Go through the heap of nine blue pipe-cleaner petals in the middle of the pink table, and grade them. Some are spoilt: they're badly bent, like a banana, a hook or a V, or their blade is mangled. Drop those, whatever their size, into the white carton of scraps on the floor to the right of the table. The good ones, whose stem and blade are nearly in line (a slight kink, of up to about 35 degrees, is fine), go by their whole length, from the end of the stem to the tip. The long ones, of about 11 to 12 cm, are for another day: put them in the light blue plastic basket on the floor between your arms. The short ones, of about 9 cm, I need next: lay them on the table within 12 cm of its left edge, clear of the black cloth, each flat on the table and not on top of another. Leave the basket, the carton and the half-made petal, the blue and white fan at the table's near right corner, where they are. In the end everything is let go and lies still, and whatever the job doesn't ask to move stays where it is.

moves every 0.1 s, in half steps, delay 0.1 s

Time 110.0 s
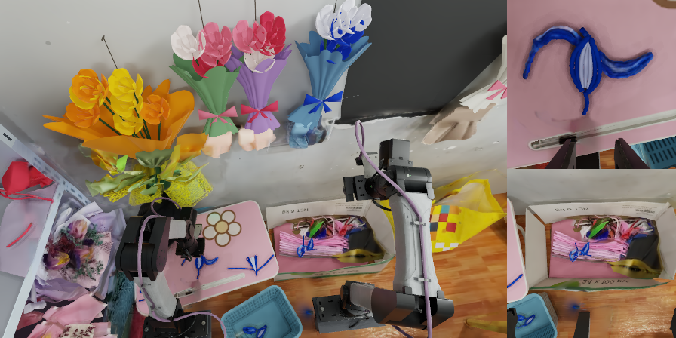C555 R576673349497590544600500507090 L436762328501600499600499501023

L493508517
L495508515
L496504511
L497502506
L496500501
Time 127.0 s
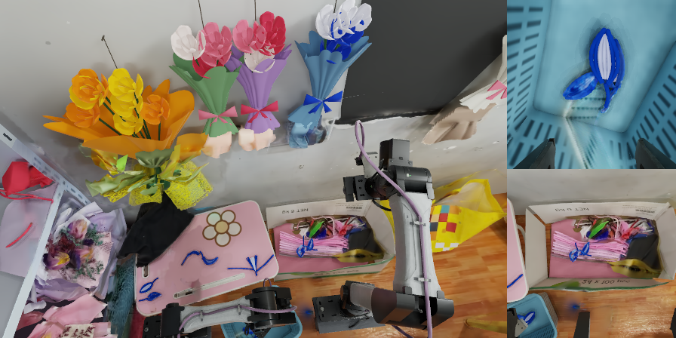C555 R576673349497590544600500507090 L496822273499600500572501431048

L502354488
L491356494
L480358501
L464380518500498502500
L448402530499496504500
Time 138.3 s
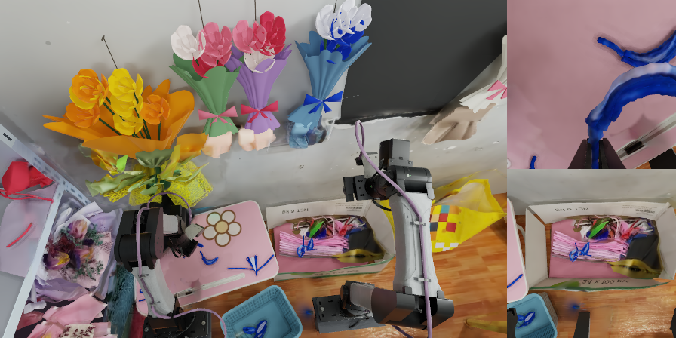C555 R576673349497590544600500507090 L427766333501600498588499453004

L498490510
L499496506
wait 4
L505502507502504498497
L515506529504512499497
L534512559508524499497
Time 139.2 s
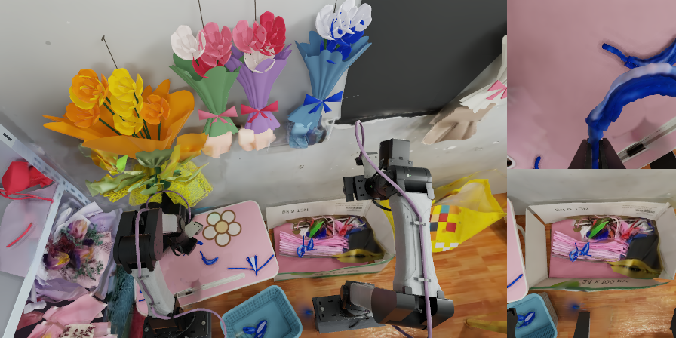C555 R576673349497590544600500507090 L427765335500600501589500454004

L561522592512536500497
L593538607514550500497
L624552615516560501497
L653558622520568499497
L686564621525574498497
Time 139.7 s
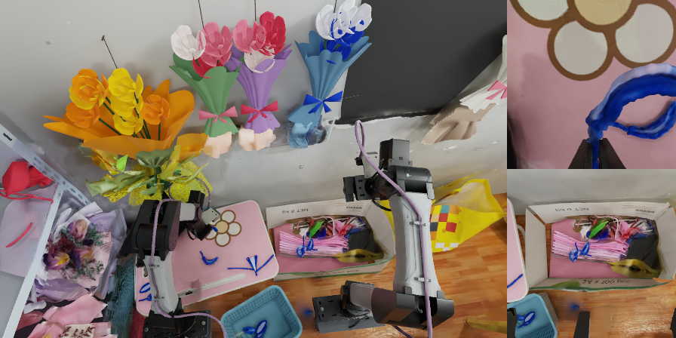C555 R576673349497590544600500507090 L443768356502599510573506432004

L715570608527578497497
L739578584529580497497
L756584555529582495497
L762586521530580493497
L756586489528578493497
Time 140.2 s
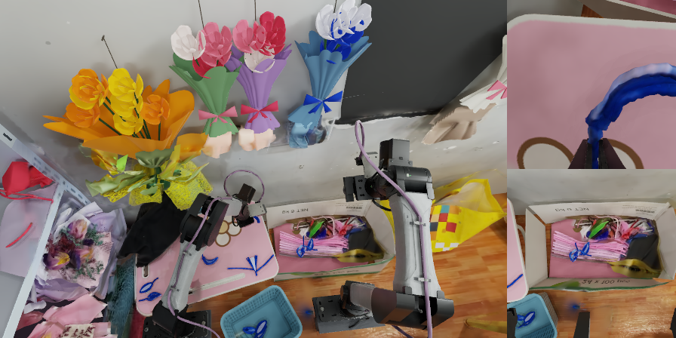C555 R576673349497590544600500507090 L486778375512596524535519408004

L740584462526574490497
L717580442526568490497
L687574431522560490497
L652566429520550491497
L614556441516538493497
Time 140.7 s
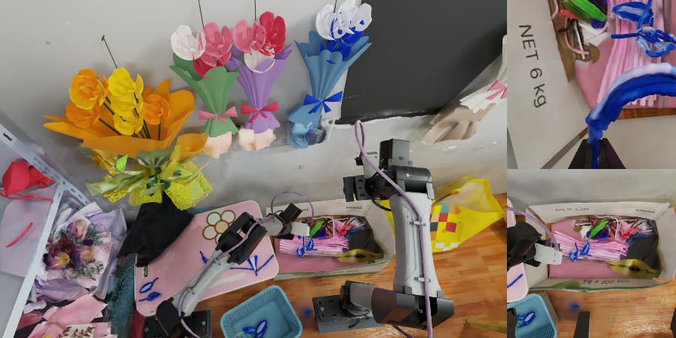C555 R576673349497590544600500507090 L536791367530591529490534406004

L572542460511526494497
L531532483507514495497
L506526501505506497497
L499526504503504496497
L497526504
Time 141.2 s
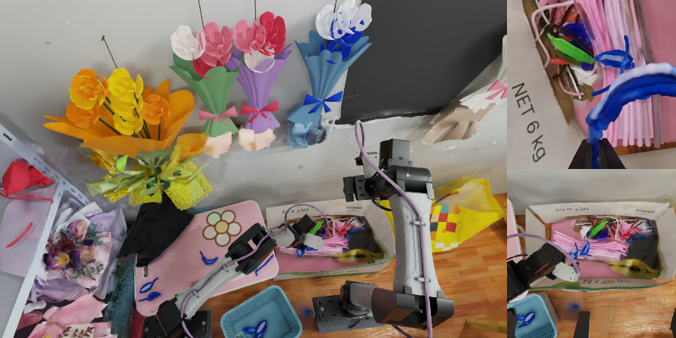C555 R576673349497590544600500507090 L552795358538588529475540412004

L497528504
L497528504
L496526501
L498516498
L502504498
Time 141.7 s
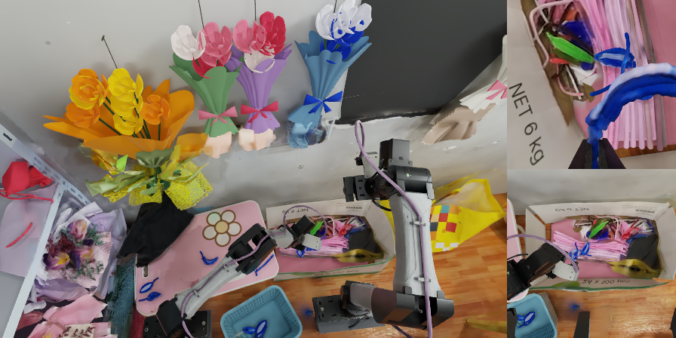C555 R576673349497590544600500507090 L551798358538588529475540412004

L506496499
L504496499
hold
hold
hold
L500500498500500502540
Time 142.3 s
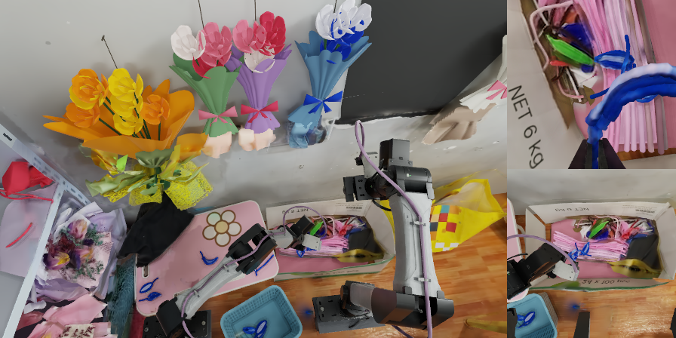C555 R576673349497590544600500507090 L551798359540587529475541412004

L500498498500500502540
L498500500500500502537
L500500498500500500512
L500500498500500502506
L498500498
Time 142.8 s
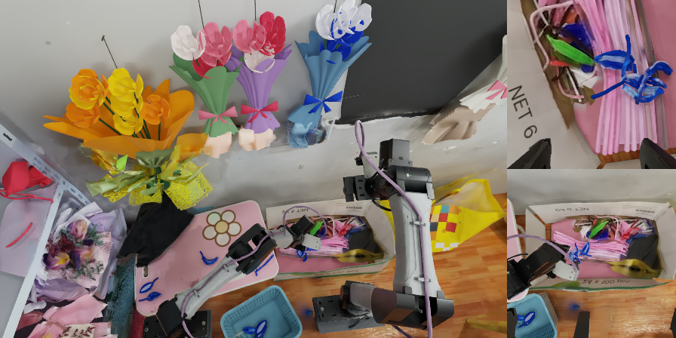C555 R576673349497590544600500507090 L551798359540587529475541412053

hold
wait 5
L493496505
L473488516499496504500
L442478529499494508500
L403462544496490513500
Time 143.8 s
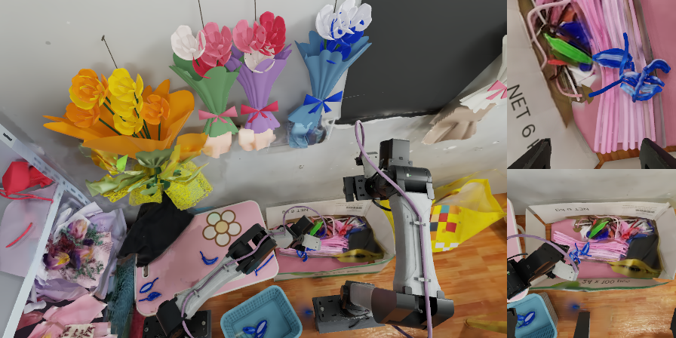C555 R576673349497590544600500507090 L551798358539588529474540412053

L372432561495486515500
L352402570498484514500
L335388561497484516500
L315390539493484517500
L297400510488484520500
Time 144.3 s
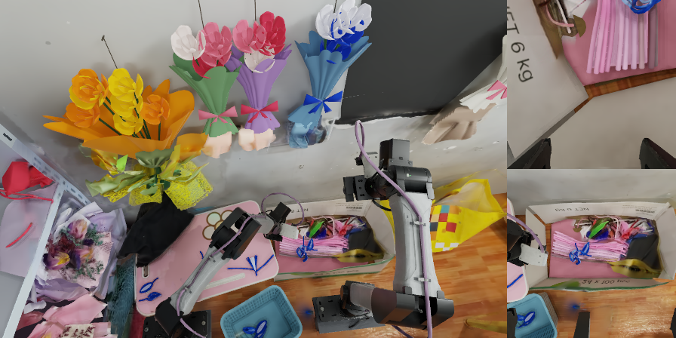C555 R576673349497590544600500507090 L520790367524594525480530407053

L283410477482486521500
L282418446480486521500
L292422421479488519500
L312428402477488516500
L334436390477490514500
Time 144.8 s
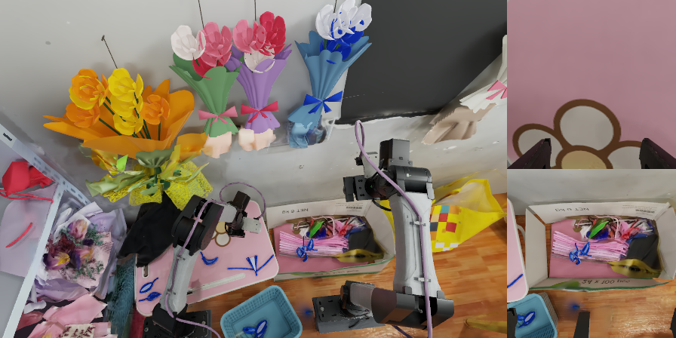C555 R576673349497590544600500507090 L476774360508598515491516402053

L358446384478492512500
L380456382478494510500
L405466390481494507500
L431476409483496505500
L457482434487498504500
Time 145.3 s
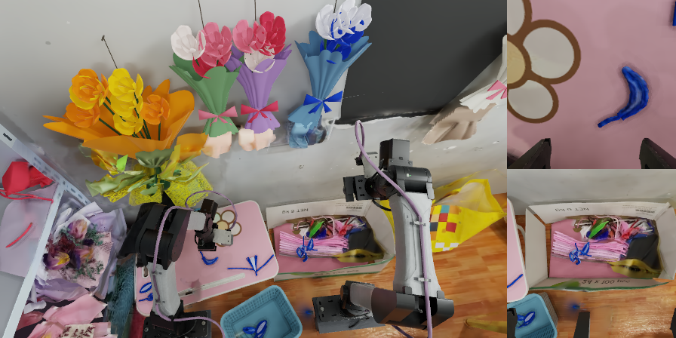C555 R576673349497590544600500507090 L450765340502600504499504400053

L479488460491502503500
L488492474
L491492480
L493494481
L493492483
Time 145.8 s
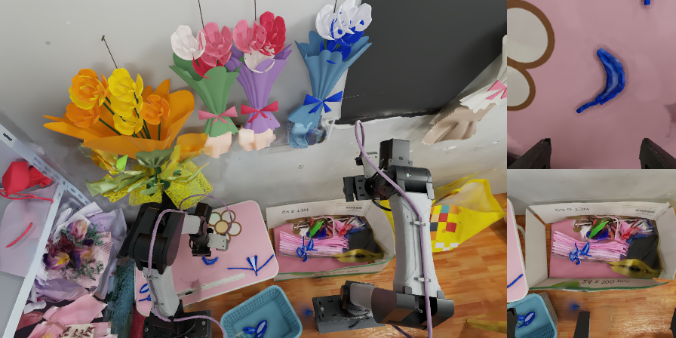C555 R576673349497590544600500507090 L446764336501600501498501400053

L493492483
L493494484
L495496491
L497500493
hold
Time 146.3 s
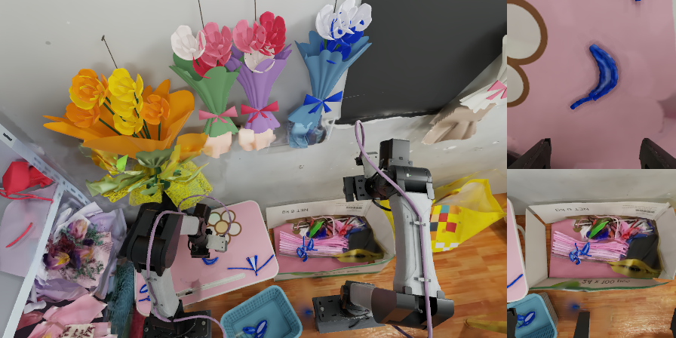C555 R576673349497590544600500507090 L446764334500600499499500400053

hold
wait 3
L500530498
L501558494
L501586492
L504600490
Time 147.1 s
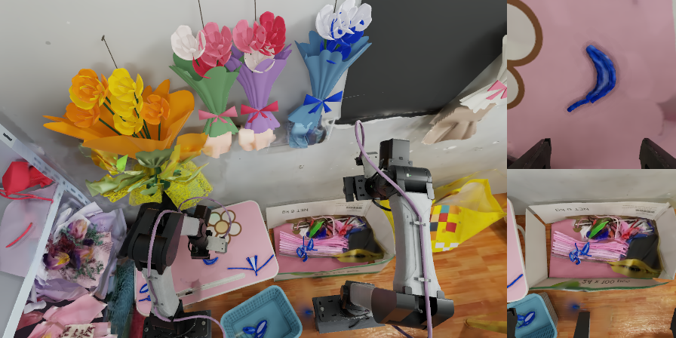C555 R576673349497590544600500507090 L445767333500600499499499400053

L504572501
L506562513508498499500
L507556517511498498500
L506556511506498499500
L505544505
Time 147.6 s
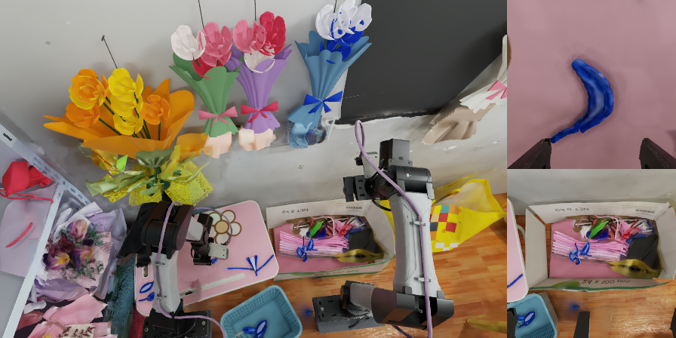C555 R576673349497590544600500507090 L445780331500600498499498400053

L507528507
L507526509
L505534505
L504538501
L504536503
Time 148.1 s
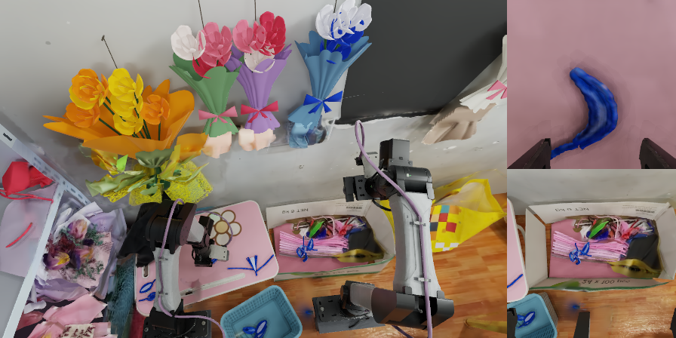C555 R576673349497590544600500507090 L445784331500600499499499400053

L505532507
L507530509
L505528507
L505528505
L506526503
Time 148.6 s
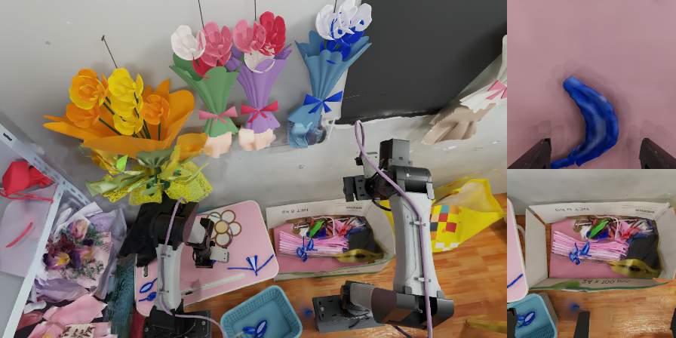C555 R576673349497590544600500507090 L445788331500600499499499400053

L506526503
L506522503
L504520503
L504518503
L504516501
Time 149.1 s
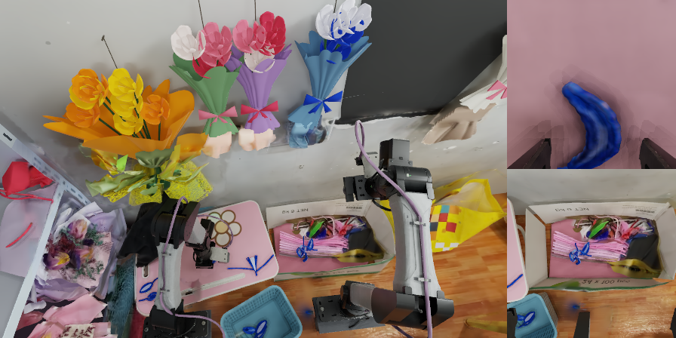C555 R576673349497590544600500507090 L445789331500600500499500400053

L504516501
L504516499
L504514499
L502508500
L502502502
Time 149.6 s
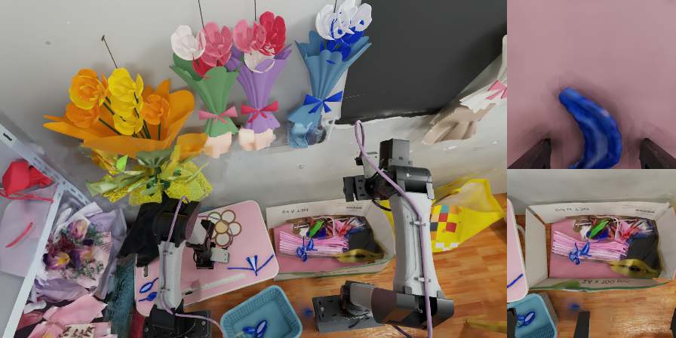C555 R576673349497590544600500507090 L445791331500600499500499400053

hold
hold
hold
hold
L500500498500502500460
L500500498500502500460
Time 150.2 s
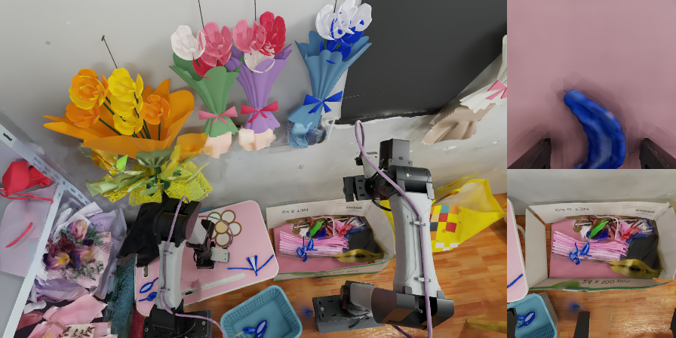C555 R576673349497590544600500507090 L445792331500600500500500400044

L500500498500502500465
L500500498498502500467
L500500498498502500467
L500500498498502500467
L500492498
L500486498
L502456498
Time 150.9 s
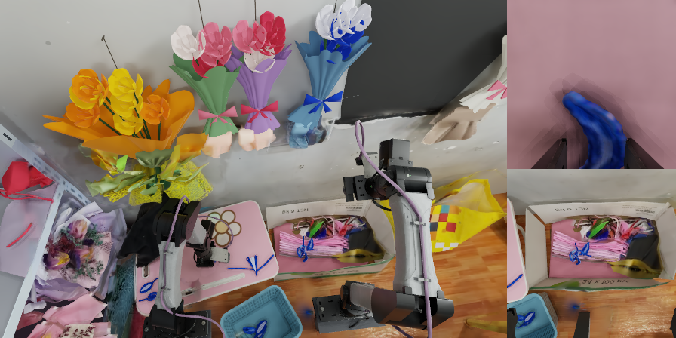C555 R576673349497590544600500507090 L445792331500600500500500400033

L504426503
L517394509
L526378513
L542380505
L551386497494496501490
